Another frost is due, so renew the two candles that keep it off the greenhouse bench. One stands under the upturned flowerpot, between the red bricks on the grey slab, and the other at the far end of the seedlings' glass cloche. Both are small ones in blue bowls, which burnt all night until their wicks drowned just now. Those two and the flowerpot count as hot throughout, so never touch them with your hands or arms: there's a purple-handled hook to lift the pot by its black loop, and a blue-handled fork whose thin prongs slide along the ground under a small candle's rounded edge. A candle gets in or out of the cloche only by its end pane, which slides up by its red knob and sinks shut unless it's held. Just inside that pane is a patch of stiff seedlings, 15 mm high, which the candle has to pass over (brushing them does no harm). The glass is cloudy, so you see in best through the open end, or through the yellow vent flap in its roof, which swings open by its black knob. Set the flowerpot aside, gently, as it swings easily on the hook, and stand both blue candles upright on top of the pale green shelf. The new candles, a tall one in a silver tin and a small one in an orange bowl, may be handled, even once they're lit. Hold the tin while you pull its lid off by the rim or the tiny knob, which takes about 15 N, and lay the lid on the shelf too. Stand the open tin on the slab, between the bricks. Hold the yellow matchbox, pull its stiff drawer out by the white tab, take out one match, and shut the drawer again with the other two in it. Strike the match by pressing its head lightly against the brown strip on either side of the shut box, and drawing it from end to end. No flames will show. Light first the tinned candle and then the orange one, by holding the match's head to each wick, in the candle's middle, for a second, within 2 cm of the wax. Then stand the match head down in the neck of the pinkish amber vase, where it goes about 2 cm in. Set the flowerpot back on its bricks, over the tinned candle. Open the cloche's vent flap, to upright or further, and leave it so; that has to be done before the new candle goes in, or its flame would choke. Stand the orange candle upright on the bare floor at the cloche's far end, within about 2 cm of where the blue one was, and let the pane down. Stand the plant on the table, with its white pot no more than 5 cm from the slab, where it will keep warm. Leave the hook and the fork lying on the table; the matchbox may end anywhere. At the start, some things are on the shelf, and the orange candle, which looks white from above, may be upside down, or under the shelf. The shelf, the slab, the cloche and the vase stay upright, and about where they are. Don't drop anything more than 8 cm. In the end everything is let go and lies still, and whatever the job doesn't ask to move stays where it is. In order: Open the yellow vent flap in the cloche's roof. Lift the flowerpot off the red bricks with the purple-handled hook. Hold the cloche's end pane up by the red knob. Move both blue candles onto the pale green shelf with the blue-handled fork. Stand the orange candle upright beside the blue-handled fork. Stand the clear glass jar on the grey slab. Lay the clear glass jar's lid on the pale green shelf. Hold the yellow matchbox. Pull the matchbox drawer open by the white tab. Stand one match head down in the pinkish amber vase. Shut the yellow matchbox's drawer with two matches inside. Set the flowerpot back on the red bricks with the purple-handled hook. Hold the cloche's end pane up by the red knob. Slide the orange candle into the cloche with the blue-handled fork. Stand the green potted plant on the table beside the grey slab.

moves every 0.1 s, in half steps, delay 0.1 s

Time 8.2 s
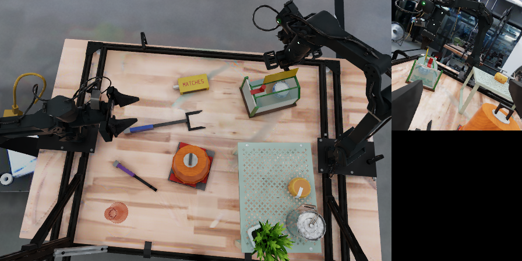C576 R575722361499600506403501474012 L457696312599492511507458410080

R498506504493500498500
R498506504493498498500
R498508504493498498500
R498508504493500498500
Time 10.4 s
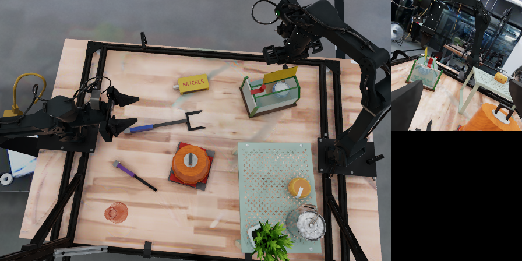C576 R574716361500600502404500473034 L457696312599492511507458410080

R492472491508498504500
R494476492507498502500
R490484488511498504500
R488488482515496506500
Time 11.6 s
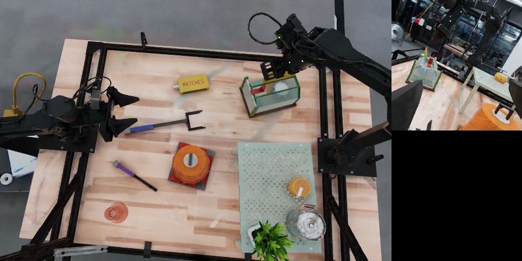C576 R567710351489595528406499466034 L457696312599492511507458410080

R487504477518496506500
R487506477518496506500
R487506477518496506500
R487510477518496506500
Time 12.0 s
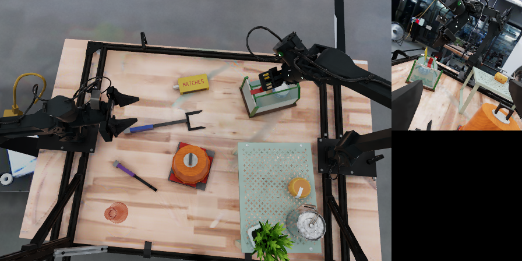C576 R564711346483590540407500462034 L457696312599492511507458410080

R487510477516498507500
R487512477515498506500
R488510479515496506500
R490510482514496504500
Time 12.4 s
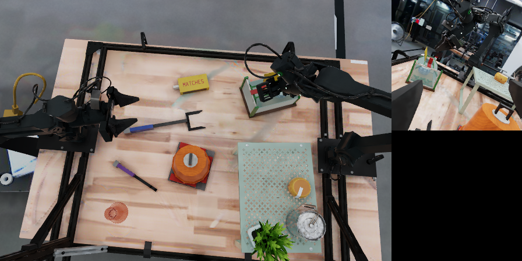C576 R562713342479585548408500460034 L457696312599492511507458410080

R490514488512498505500
R490518490509498505500
R490522490508498504500
R489518493508498504500
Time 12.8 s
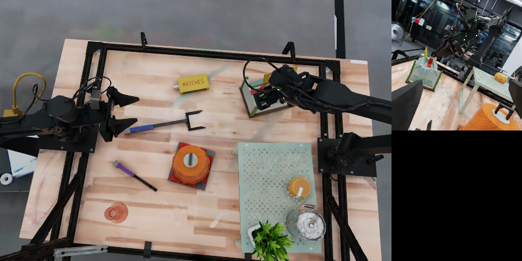C576 R560716339475580554409500458034 L457696312599492511507458410080

R492516494510500502500
R493510495507500502500
R494508502
R496510508
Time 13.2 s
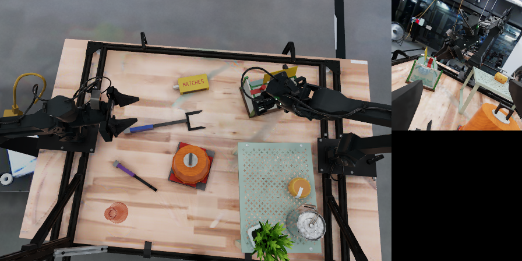C576 R558719338473577558409501458034 L457696312599492511507458410080

R496512508
R496512508
R496510508
R498508507
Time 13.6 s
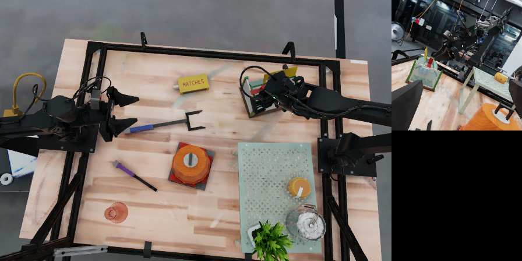C576 R557721340473577558409501458034 L457696312599492511507458410080

R498508507
R497508505
R497506505
R498506504
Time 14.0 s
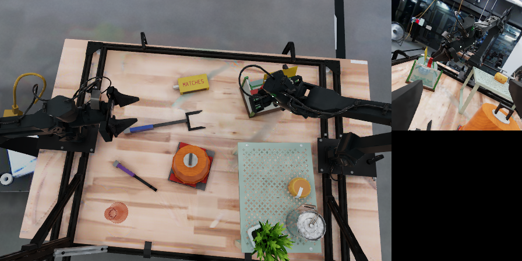C576 R557722341473577558409501458034 L457696312599492511507458410080

R498508504
R497508505
R497508505
R498506507
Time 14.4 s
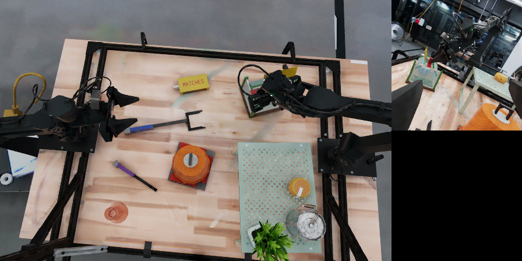C576 R556724342473577558409501458034 L457696312599492511507458410080

R498506507
R498508504
R498504501
R498502501
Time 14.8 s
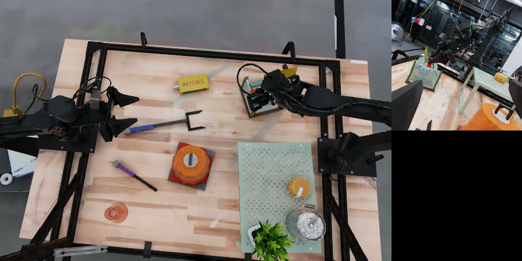C576 R556725343473577558409500458034 L457696312599492511507458410080

hold
hold
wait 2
L502504496501502504500
L509518482503508513500
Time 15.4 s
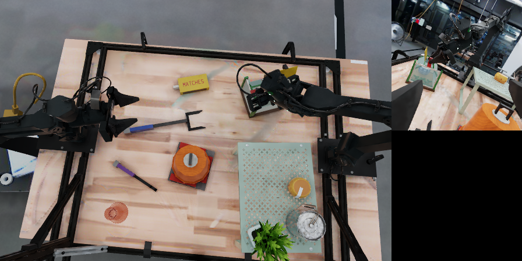C576 R556725343474577558409501458034 L457696312599492511507458410080

L515538464506516526500
L516558448512524540500
L512574433517530549500
L504584419523538556500
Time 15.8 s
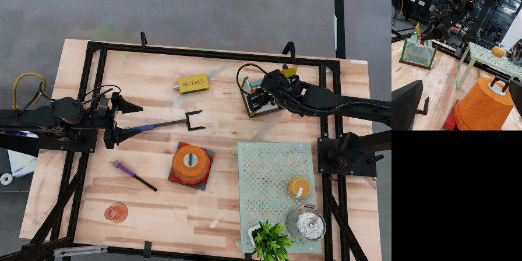C576 R556725343473577558409501458034 L459706302599516495501466406080

L490592412528544560500
L474594412534548560500
L460594414535552559500
L449588423537552555500
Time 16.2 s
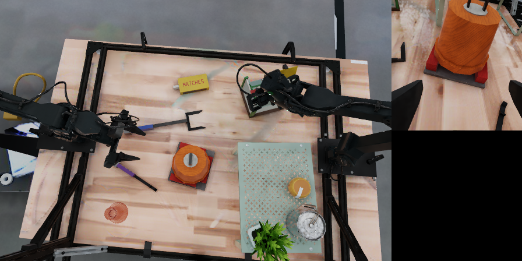C576 R556725343473577558409501458034 L455722286582552476483482403080

L441580437539550548500
L439568451539546541500
L445554465534540535500
L457538476526532525500
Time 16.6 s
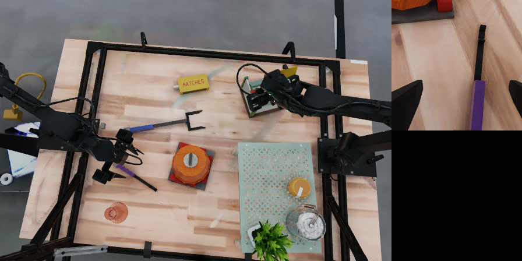C576 R556725343473577558409501458034 L443738275549582472454497411080

L473524489516518516500
L489510496505506506500
hold
hold
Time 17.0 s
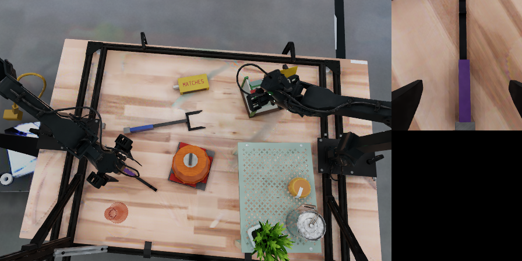C576 R556725343473577558409501458034 L438741273538589475444500417080

hold
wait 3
L506514495500500500460
L512526490500500500460
L511520491499498498469
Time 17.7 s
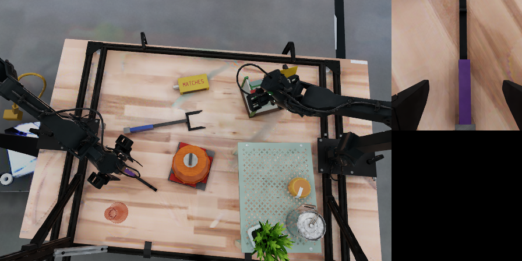C576 R556725343473577558409501458034 L439743273538589475445500417058

L508518494499500498488
L507520496
L507520496
L503512497
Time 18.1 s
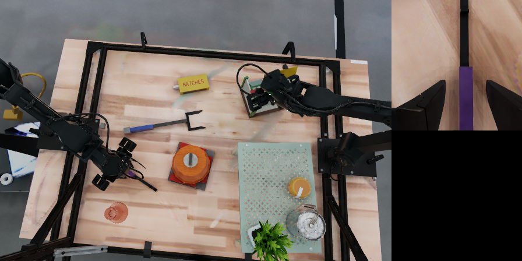C576 R556725343473577558409501458034 L441748272539589475445500416037

L503510497
L505510496
L503510497
L503510497
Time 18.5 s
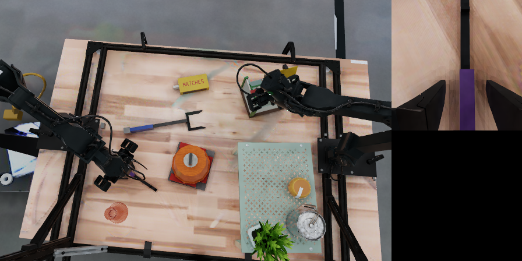C576 R556725343473577558409501458034 L442750271539589475445500416037

L503508497
L503510497
L502508499
L502504499
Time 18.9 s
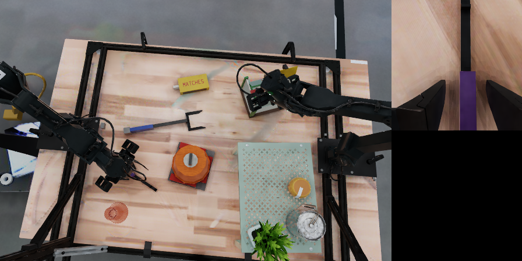C576 R556725343473577558409501458034 L442751271539589475445500416037

hold
hold
hold
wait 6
L499500498500500500464
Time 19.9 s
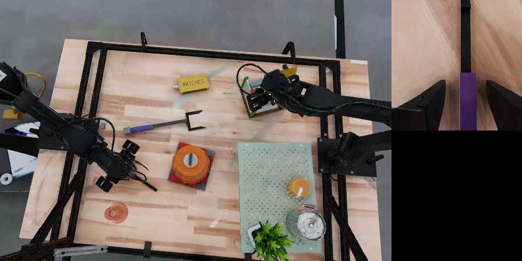C576 R556725343473577558409501458034 L442752271539589475445500416037

L498500501503498500464
L500500500502498499477
L500500500500500500488
L498500501500500500488
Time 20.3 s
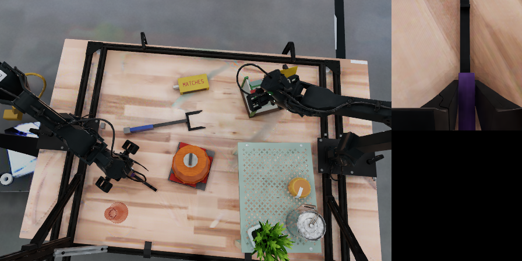C576 R556725343473577558409501458034 L442752271539589475445501416013

L500500500500500500488
L500478500
L501456502
L512428508500490500490
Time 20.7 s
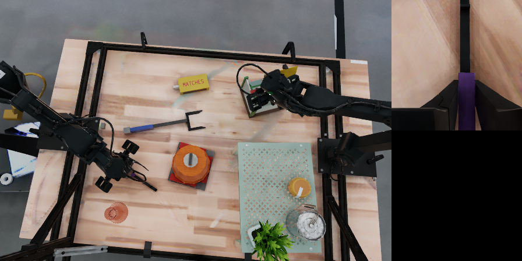C576 R556725343473577558409501458034 L442748271538589475445500416013

L520414518500480500490
L527400514499472498490
L527396511497468500490
L523390512497466500490
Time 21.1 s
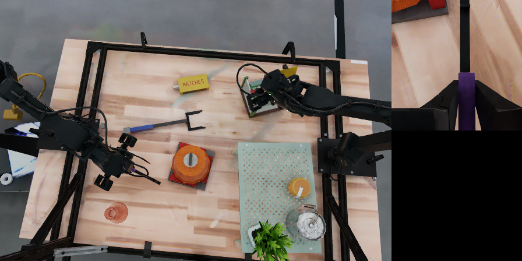C576 R556725343473577558409501458034 L447732273542589481458500409013

L517392520498466501490
L527424530500470500490
L534460532500476500490
L533482527500482500490
